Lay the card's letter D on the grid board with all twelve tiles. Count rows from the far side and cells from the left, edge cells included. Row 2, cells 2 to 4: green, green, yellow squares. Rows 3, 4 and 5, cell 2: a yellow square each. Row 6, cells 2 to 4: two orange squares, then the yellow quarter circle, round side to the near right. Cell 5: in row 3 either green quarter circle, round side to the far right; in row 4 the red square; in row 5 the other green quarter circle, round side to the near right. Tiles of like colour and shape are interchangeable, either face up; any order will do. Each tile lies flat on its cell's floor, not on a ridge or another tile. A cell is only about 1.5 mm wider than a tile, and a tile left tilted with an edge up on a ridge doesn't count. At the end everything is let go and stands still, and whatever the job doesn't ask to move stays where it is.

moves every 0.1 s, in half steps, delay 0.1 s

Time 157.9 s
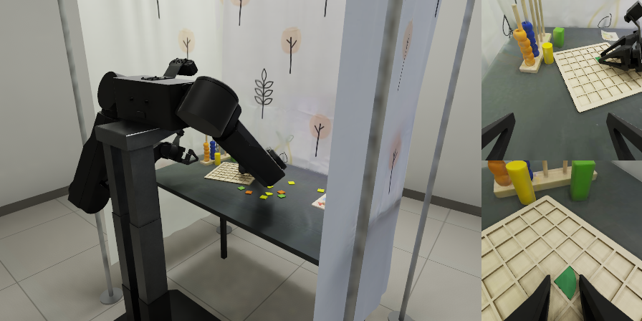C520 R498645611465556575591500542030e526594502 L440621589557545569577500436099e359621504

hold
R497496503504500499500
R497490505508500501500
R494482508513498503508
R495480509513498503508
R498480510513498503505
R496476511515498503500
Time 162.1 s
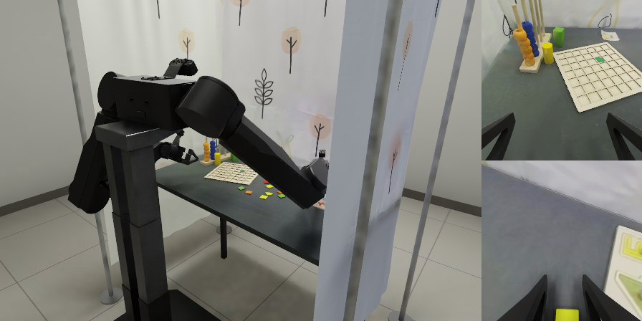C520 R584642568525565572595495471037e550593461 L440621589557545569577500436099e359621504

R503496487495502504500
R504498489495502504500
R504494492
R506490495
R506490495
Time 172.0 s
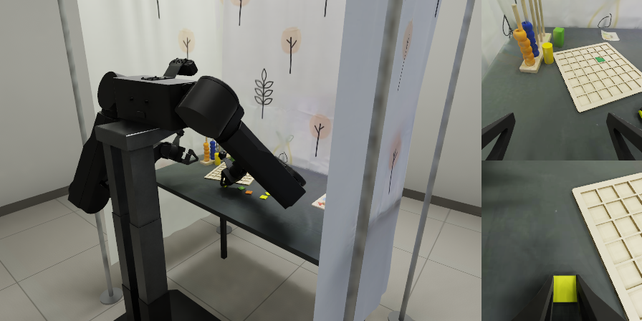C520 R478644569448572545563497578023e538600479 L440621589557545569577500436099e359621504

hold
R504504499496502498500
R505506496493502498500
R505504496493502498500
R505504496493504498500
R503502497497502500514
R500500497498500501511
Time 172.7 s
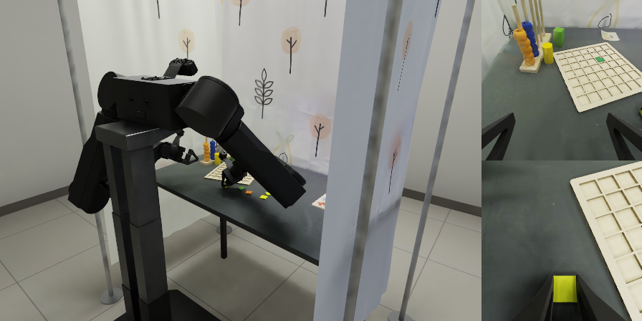C520 R479645568451576543564498577025e538600479 L440621589557545569577500436099e359621504

R502502499498500501507
hold
hold
hold
R495496504505498503505
R489490509512496505505
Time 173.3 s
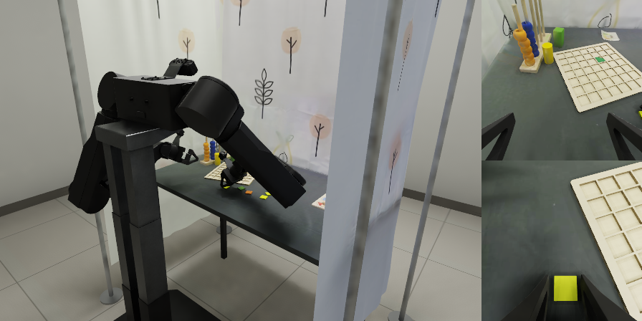C520 R479645568449575543564499577034e538600479 L440621589557545569577500436099e359621504

R488488510517494504500
R485486510519492507500
R486486509515494508500
R489486509511498509500
R489476512516502513500
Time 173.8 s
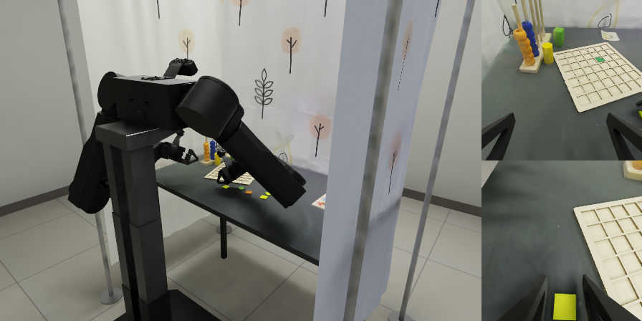C520 R475641571442564550559492580038e538600479 L440621589557545569577500436099e359621504

R487470513521502516500
R508476501516516513500
R531486487508530506500
R544494471503534503500 L516506497498506501460
R557500468500536500500 L535512495496510501460
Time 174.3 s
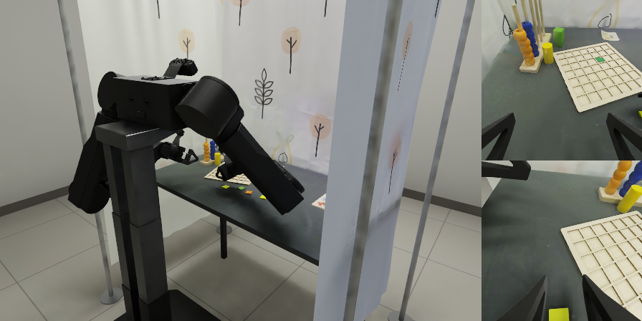C520 R476636573444552564570488570038e536604473 L441621589557545568577500436092e359621504

R551494471500534500500 L555518491494518499460
R542492470500530500500 L572520492496522498474
R534492475502522499500 L559518495497518500490
R535494473500520500500 L559518493497518503500
R542494473500524500500 L565520487497522503500
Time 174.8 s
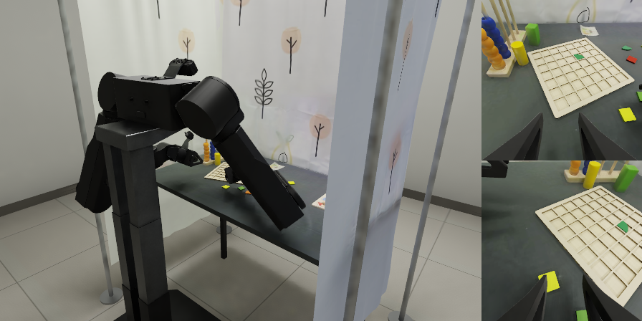C520 R486636568463554576586489550038e535609460 L453625585566548558567497426038e363623510

R542498470500524500500 L571516488497524500500
R541500465497526500500 L568518488496522501500
R544496466497526500500 L570520484497524503500
R540494467498524501500 L568516482498524501500
R544496466498526501500 L566518479498524504500
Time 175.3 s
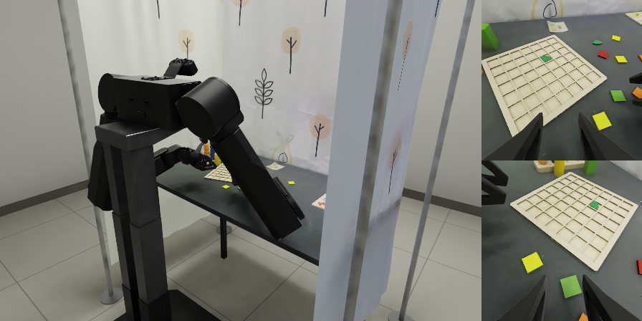C520 R496636562480555581595491530038e533612450 L469629580576549542550495414038e369626519

R545496463498526501500 L567518478498526504500
R542498463497524500500 L563514479500524503500
R545494460500526500500 L560514478501524504500
R548488457503528500500 L562518472499528506500
R540490461502522499500 L555514478499524506500
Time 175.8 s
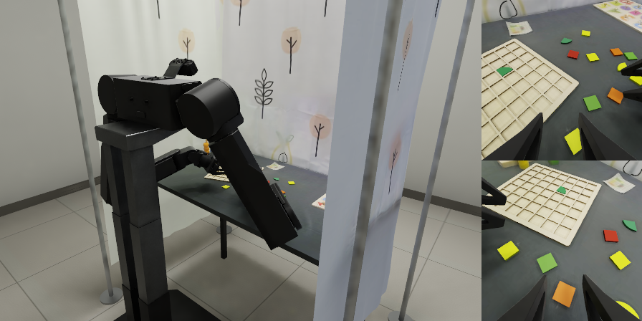C520 R506636555498556583599493507038e530614441 L485632572582551524530496405038e377627528

R545490460502524499500 L553514479502522506500
R552484456504530499500 L558516470502528506500
R539490460503522500500 L549514475502522506500
R541490455503524500500 L549512477502522506500
R556484448504534499500 L553514464504530507500
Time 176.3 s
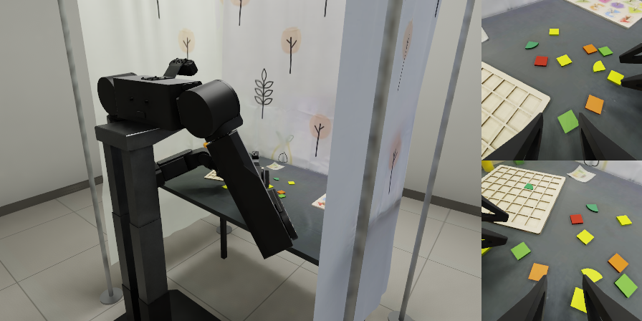C520 R515634547515555582599494486038e526615432 L497635565583555507510498400038e385626537

R538488458503522500500 L542510475502520506500
R534488456503520500500 L541504481503520503500
R549482446504530499500 L550508463504528502500
R537488454502522499500 L544506474504520502500
R534488453502520499500 L543498477504520499500
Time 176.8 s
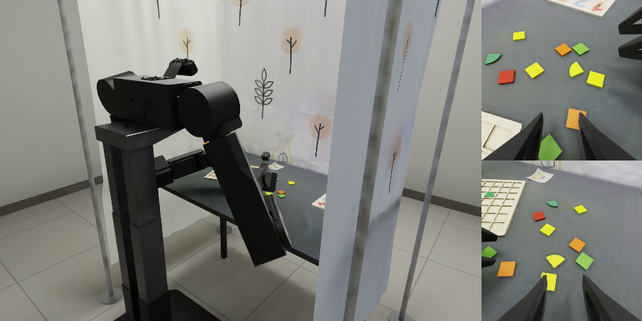C520 R525632537533553578593496463038e521616425 L506638558581559491488502401038e393624545

R548482445503530497500 L546502464506528498500
R537486451502522499500e473502465 L542500475504520499500
R531488450503520500500 L528504487504514505500
R547480440506530498500 L514518483506518510500
R533484452503524497500 L514516488506514510500
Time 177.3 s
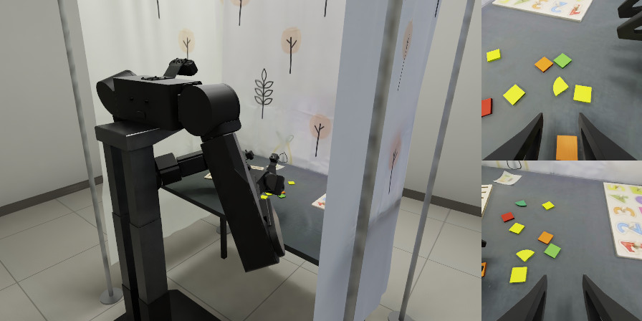C520 R535629526549551570583496445038e517617418 L513639552577560480471505405038e400622550

R528482453504522499500 L508510501503504510500
R536478444507528499500 L500510503502500512500
R530482449504524499500 L500506497501500507500
R526482450504524499500 L506498498
R531478443506526498500 L507496496
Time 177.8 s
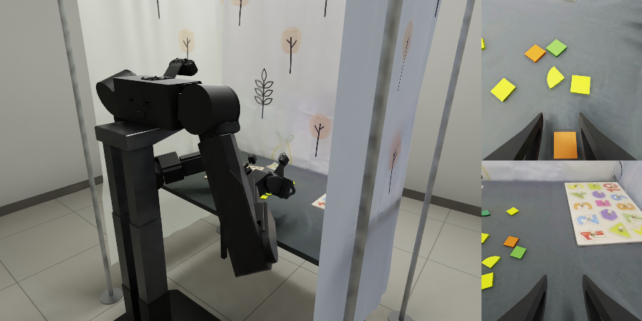C520 R543626514564549560570497428038e512617412 L512643552571567479467505406038e403621553

R525482448504522499500 L507496496
R521482454503520497500 L507496496
R519482461503518497500 L507496496
R516486463503516500500 L507496496
R514488467503514500500 L507496499
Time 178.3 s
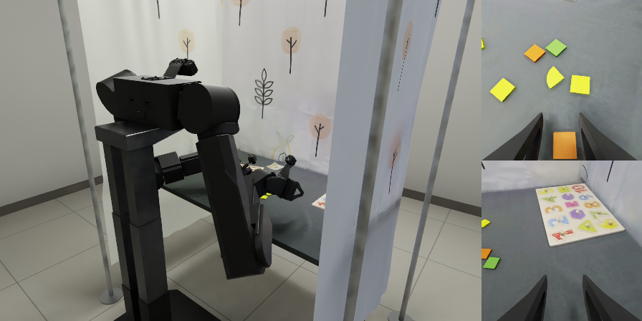C520 R548623504574547549556499417038e508617409 L512643551571567479467505406038e403621553

R513486471503512497500 L506496501
R506490482502506499500 L503498500
R504492483502506499500
R507492481502508499500
R508490478502508499500
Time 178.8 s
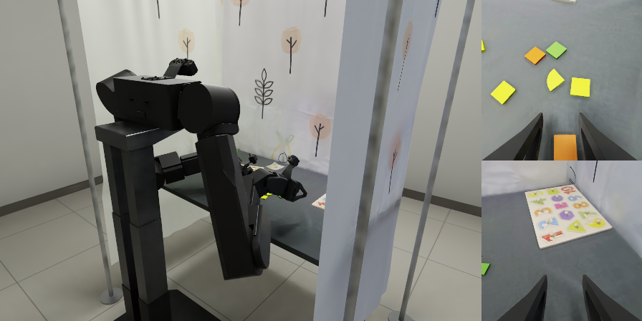C520 R550622500577546544550499414038e507617408 L513643551571567479467506406038e403621553

R508490478502508499500
R508490478503508497500
R504492483
R501494489
R501494492
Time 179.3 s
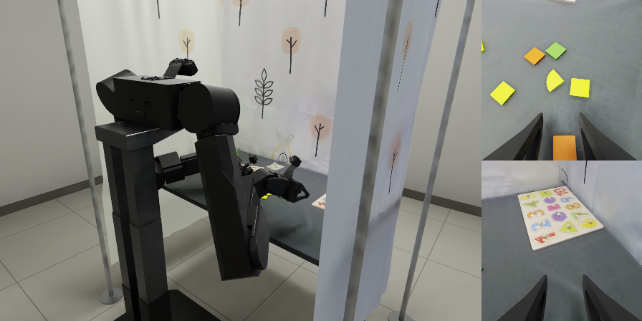C520 R552621497579545542547500412038e505617407 L513642551571567479467506406038e403621553

R501494492
R502494490
R502494490
R502496490
R501496492
R502496490
R502496493
R501496492
R501496492
R501496492
R501496492
R504496492
R502496493
R502496496
R500498497
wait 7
L494504499498500504500
L490508501498500510500
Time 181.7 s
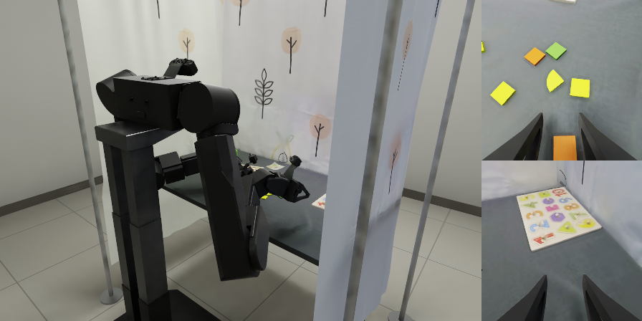C520 R552621496579545541546500411038e505617407 L513643551571567478467505406038e403621553

L485512504499498514500
L485512504499498514500
L487510503501498510500
L488510505502498509500
L488510505501498510500
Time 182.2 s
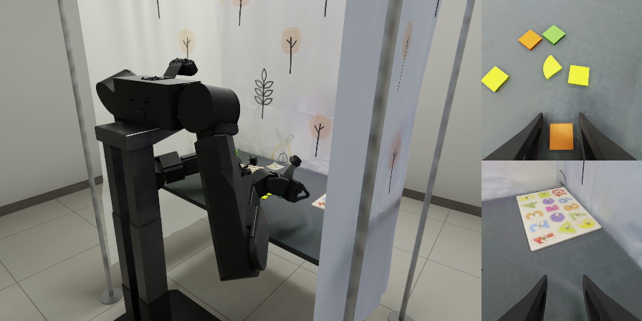C520 R552621496579545541546500411038e505617406 L510645552563574479468500405038e404621553

L490508503499498508500
L490508503501498507500
L490508503501498507500
L493504501501500504480
L496504501501500502479
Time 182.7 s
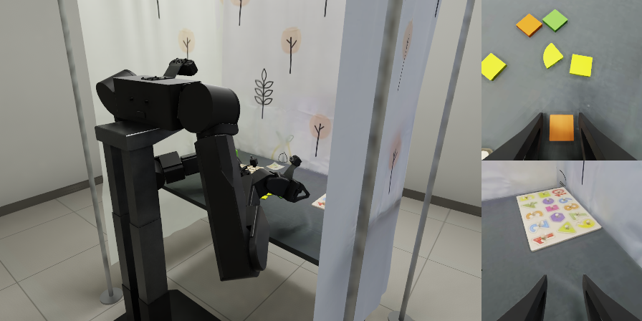C520 R552621496579545541546500411038e505617406 L508647552559579480470498405033e404621553

L496504498500500500490
L496504498501500502495
L494504499501500502495
L496502498500502500495
L505496496499502493505
L512490495498502486500
L520480493498502478500
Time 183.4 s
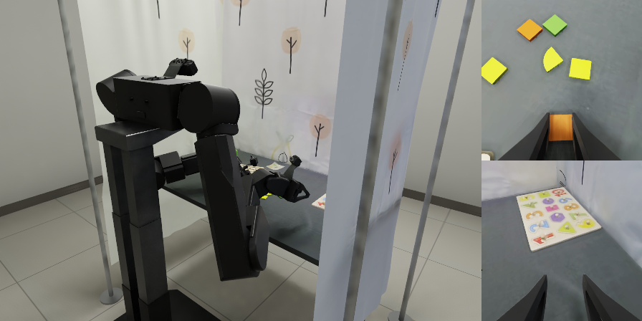C520 R552621496579545541546500411038e505617406 L509646552561576479469498405023e404621553

L526474494497500471500
L525470505497492471500
L520470517495484473500
L503486534497472484500
L485504541497464497500
